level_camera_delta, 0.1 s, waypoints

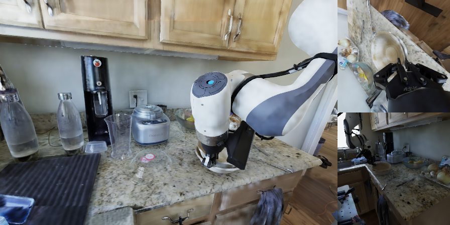R 187 315 434, 32 84 45, -51 55 -66, 19. Camera 398, 2 31 95, 100 -5 0

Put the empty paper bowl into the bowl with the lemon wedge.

R495504500500500501501
